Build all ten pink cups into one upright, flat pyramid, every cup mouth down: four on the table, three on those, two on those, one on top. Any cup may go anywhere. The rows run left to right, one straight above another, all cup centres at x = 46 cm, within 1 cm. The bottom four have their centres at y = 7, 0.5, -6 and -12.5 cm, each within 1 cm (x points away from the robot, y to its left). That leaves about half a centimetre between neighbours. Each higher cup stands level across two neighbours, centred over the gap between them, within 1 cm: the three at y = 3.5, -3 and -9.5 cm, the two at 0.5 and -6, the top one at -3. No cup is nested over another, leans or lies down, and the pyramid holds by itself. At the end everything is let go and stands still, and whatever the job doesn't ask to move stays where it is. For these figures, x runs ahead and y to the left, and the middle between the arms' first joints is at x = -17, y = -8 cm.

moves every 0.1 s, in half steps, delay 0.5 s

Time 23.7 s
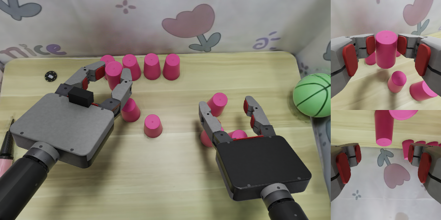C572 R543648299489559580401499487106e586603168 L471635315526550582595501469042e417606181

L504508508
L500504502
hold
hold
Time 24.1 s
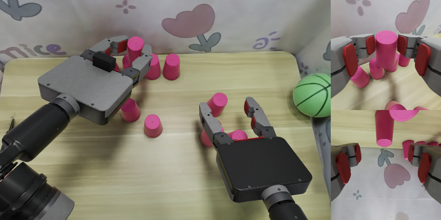C572 R543648299489559580401499487106e587603167 L484635335537550579590501457042e417601203

hold
hold
R500520510498502500461 L498508500
R497540520498502500461 L498516500
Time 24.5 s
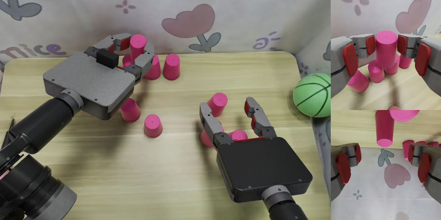C572 R544648298489559580401499487106e587603167 L484637336537550578590501457042e416600205

R495552526 L500516498498500500500
R499558530500500498505 L498514498
R501544526 L498510500
R501530520e517508533 L500506500
R500514510500500500477e519508525 L500504500500500500519
R502504504500500500477 L500502500500500500519
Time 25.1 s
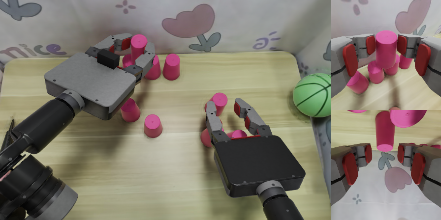C572 R543654301490559580401499488064e587604170 L485638337537549578590501456042e416600205

R500500500500500500505 L498500500500500500505e490498508
Le490498508
L496490492
L493482484
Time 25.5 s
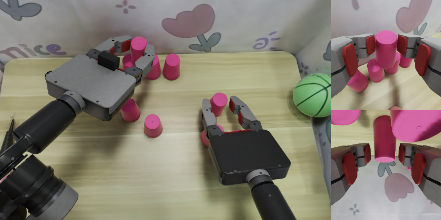C572 R543662306491559580401500488056e589605175 L485640337537550578590501456048e415600205

Re510502508 L492476466498500500500
Re510504510 L488476451
L501494432494506502540
L512514416490508504540
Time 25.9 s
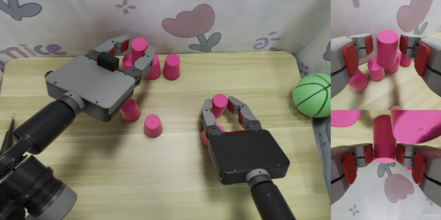C572 R543663306491560580401500488043e590605176 L484640336537550578590501457060e414600205

R496484504 L517530395488516507520
R490468508500496500500 L520536379488522507507
R465448526500486502500 L518538377488524507500e480514449
R448436544500478502500 L516540381488524507500e488512447
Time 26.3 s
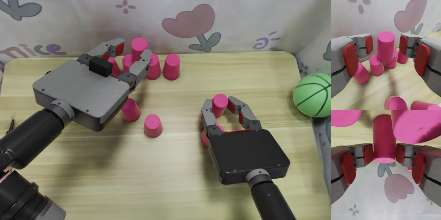C572 R543663306491559580401500488043e591606177 L482635328537551577590501456072e412602201

R431426557502472502500 L515530399488518505500
R423426561502468500500 L514526415492514506500
R423432563500466500500 L513516441496510504500e512504464
R423442561500466502500 L508512460496506502500e524504467
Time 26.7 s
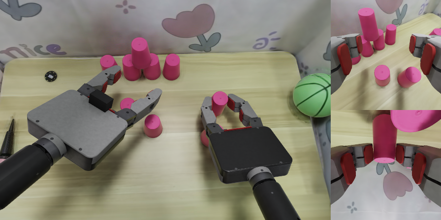C572 R541658307488560579401501485043e590606180 L484641306543560568584502445105e407605194

R429454559502468500500 L507504478
R433466557500468500500e510460597 L502502492
R444480551500472500500
R454486546500474500500 Le525500485
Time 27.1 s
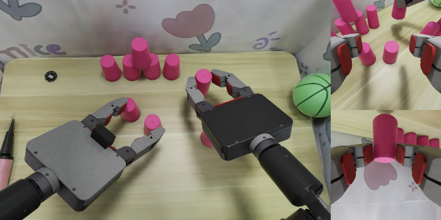C572 R526644318471560574407500463043e590605196 L488647286548566557576501435105e405607185

R466496536500480498500 L502502496e531498481
R479512529500486498500 L504500496
R485514519500490500500
R496522510
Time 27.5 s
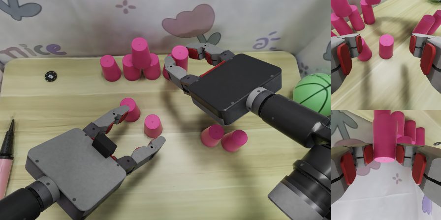C572 R510636330453560565419499442043e592598217 L488648283549567556575501433105e408607181

R500512504 Le527498485
R502506500 Le525498487
R502502500
R504504500
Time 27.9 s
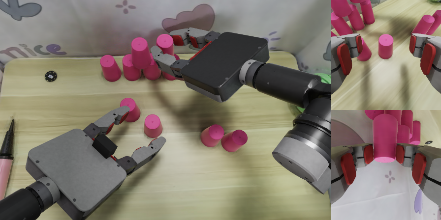C572 R502636337444559558428499431043e594591229 L488648282549567556575501433105e411607179

R504504500
R502502498
hold
hold
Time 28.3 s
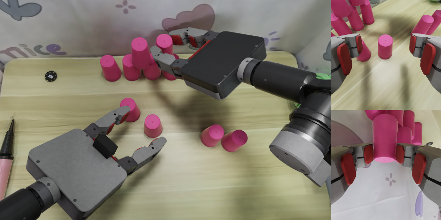C572 R502638338443559557429499430043e594590230 L489648282549567555574501433105e413607178

hold
hold
R498508500 L506520508500500500460
R496516498502498498500 L513538517500500500460
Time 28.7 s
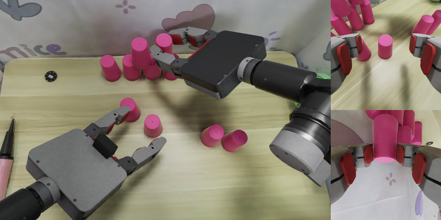C572 R502638338443559557429499430043e594590230 L489648282549567555574501433105e413607178

R498516496 L517550523
R498516498 L519558527498498500494e518496503
R500510500 L515546521498498500493e520496501
R500506500 L511530513
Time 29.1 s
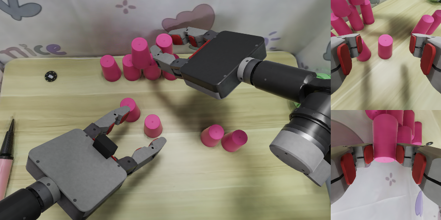C572 R502638338443559557429499430043e594590230 L489648283549567556574501433080e414607178

R500504500500500500519 L506516506500500500483
R500502498500500500519 L502504502500500500484
R500500498500500500505 L500500500500500500507
hold
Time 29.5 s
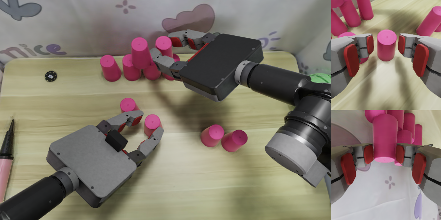C572 R501641338444559557429500430043e594590230 L492658287549567555575501434058e415606178

R506490492500500500540
R515480485500500500540
R528476467498506500520
R536474450498512500507
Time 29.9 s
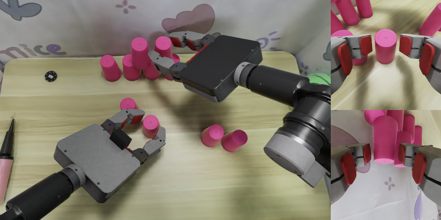C572 R501642338444560557429500429061e594590229 L493662289549567556575500434043e416606179

R535494436500520498500
R533514429498526498500e459550398
R542518422500526502500 L500480502
R554526410500526502500 L500460506
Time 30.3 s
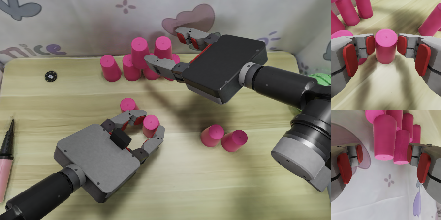C572 R504638335444559558428500430101e595592227 L493662289549567556575500434044e416606179

R569534399500526502500 L501424520500504500500
R573530395502524502500e496510334 L500396534502506500500
R581532394500524500500e496490328 L487386559504508498500
R585528394500526502500 L473396573502508498500
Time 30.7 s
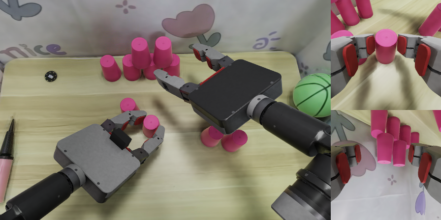C572 R512638322455560566418501442106e592601210 L493662289549568555575500434044e417606180

R589524394500526502500 L444422593502506500500
R593522398498526498500 L427452601
R580518410496524498500e503432382 L409478608500504500500
R570516421496520498500e504436408 L413492606500506500500e428446579
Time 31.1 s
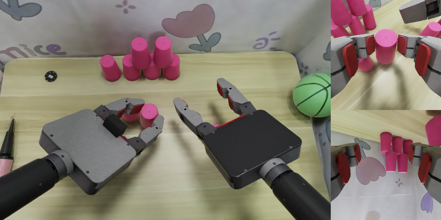C572 R525643304466559573410501457106e591606182 L493648292549568554574500432044e418605188

R551510446498514500500 L426504595500504500500
R534508462498508498500 L446508584502504500500
R517504483 L469508561502504500500
R504502494 L482514543
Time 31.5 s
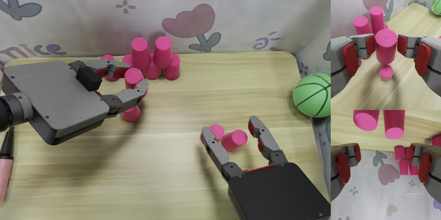C572 R546647281482558579402500478106e594597149 L481632312554567551569500427044e412596212

Re514510509 L495516526
Re516512511 L499516514
L502510508
hold
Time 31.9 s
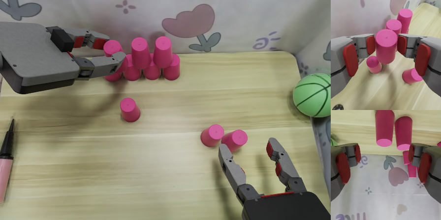C572 R555648271490559580401500488106e596588137 L468634331556567549566500425044e401586225

hold
hold
hold
hold
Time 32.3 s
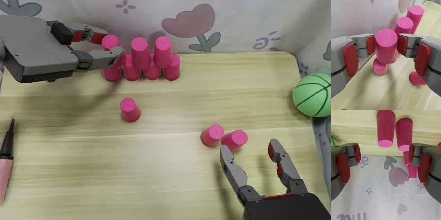C572 R556648270490559580401501488106e598589137 L466637336556567548565500424044e400582228

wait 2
R501520512500502502460 L504506498500502502500
R503538522500502502460 L508512498
R503550530500500500496 L506514498
R500556534500500500495 L504512498
R501544530 L502508500
R501528520e509518526 L500504500
R500514510502500500483e509510516 L500504500500500500517
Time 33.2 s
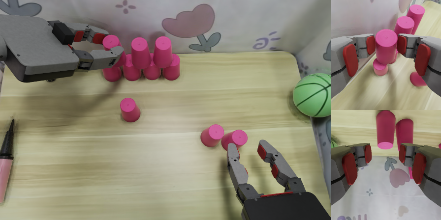C572 R556651272491559580401500489066e598590139 L467638336556567548565500424044e400582228

R500502504502500500482 L500502500500500500517
R500500500500500500507 L500500498500500500505
hold
L490490492500500500540
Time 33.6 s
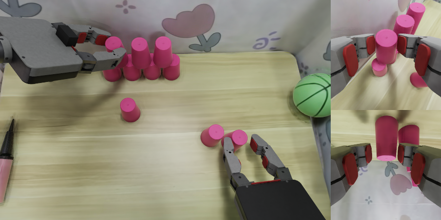C572 R555661278490559580401499489061e599595145 L468639336556567548565501424044e401582228

L483478485500500500540
L479470473500494500519
L478464461498488502506
L496480454498480502500
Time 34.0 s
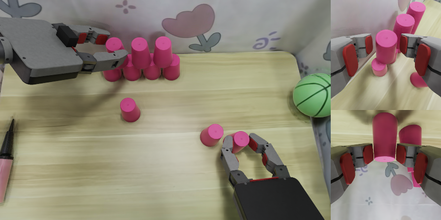C572 R556662279490559580401499489041e600596147 L468640336556567548565501424061e401582228

L514496451500474502500
R502486506 L520504447502474500500
R504472510 L525514437502476496500
R503452530 L523522433504478496500
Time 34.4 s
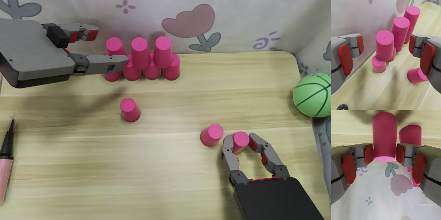C572 R556662279490559580401499489043e600596147 L465635333555567549566500425102e399585226

R504438548500498500500 L523526435504480496500
R492420576500494502500 L523530433504480494500
R482412591500492502500 L521532433506480494500
R455408600502488504500 L521536433504480496500
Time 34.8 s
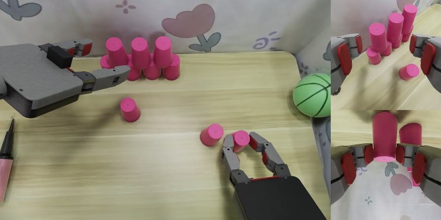C572 R556660280490559580401500488043e599596148 L466634321543568559580501440105e409596211

R435414601502486502500 L521538433504482496500e517500389
R421416598504484502500 L513534445504484498500e502496410
R412422592504480502500 L508530454504488500500
R402430584502478500500 L509520468502492498500
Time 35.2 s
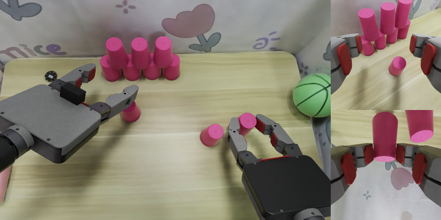C572 R556648291489560579401501485043e593600158 L470639308535564569589502454106e419604189

R396434577502480500500e482468631 L505518474500494498500
R389442569502480502500e490460622 L501506488
R385448565502480500500 L500504494
R383460557500484500500
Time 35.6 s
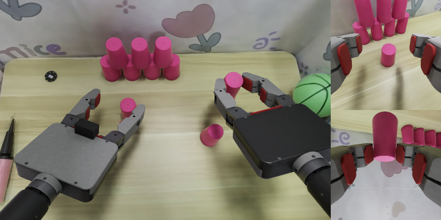C572 R544633309480560578403500475043e583604182 L473645297527561575594501465106e423605169

R384468551500486500500e478440581
R408486538500490500500e495452566 Le488504505
R436496531502494498500 Le488504505
R463506518
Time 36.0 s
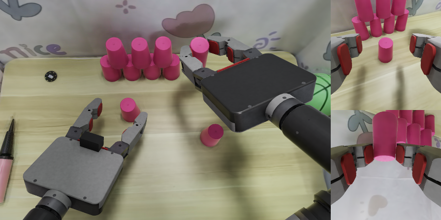C572 R521621325468559574408500460043e578598208 L474647293524559577595501469106e424603161

R484508509e519490525
R496506504e523494523
hold
hold
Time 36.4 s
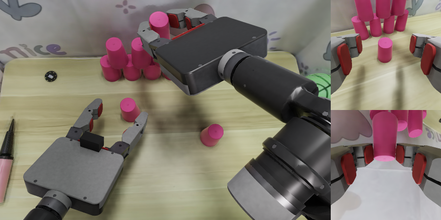C572 R498614336460559570413499451043e573587225 L475647293525559577595500470106e424603161

hold
hold
R496508500500498500500 L502520510500500500460
R492514500 L505540520500500500460
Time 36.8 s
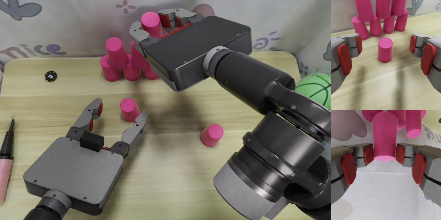C572 R493616338459559570413499450043e574584229 L474647293525559577595500469106e424603161

R494514500 L507552528
R498512500e521496517 L507558532
R500508500e525494521 L503546526
R502504502 L503532516e483508527
R500502500500498498519 L502514508500498500477e477508523
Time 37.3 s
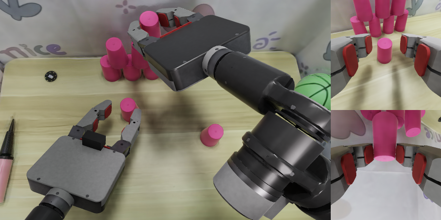C572 R492616338459559570414499449043e574584229 L475648294525558577595500469065e423604162

R500502500500498500519 L500504504502500502477
R500500500500500500505 L500500500500500502505
hold
R506488490
